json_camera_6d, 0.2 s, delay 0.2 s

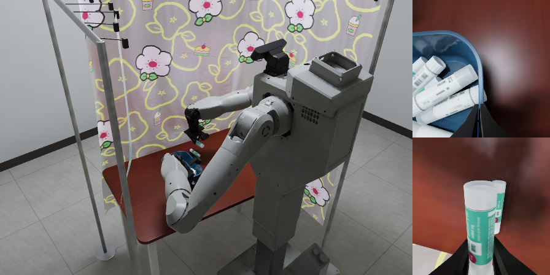R -61 23 2127, 9 75 66, -73 50 -47, 22. L -79 208 1901, 40 45 80, 50 62 -60, 3. Camera 1307, 0 -83 -56
{"right": {"position": [-0.061, 0.023, 2.127], "rotation": [0.675, 0.442, -0.590, -0.732, 0.497, -0.466], "gripper": 0.022}, "left": {"position": [-0.079, 0.208, 1.901], "rotation": [0.769, -0.639, -0.021, 0.500, 0.621, -0.603], "gripper": 0.003}}

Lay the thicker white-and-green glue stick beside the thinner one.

{"right": {"position": [-0.046, 0.057, 2.183], "rotation": [0.648, 0.462, -0.606, -0.757, 0.482, -0.442], "gripper": 0.011}, "left": {"position": [-0.079, 0.208, 1.901], "rotation": [0.769, -0.639, -0.022, 0.499, 0.621, -0.604], "gripper": 0.000}}
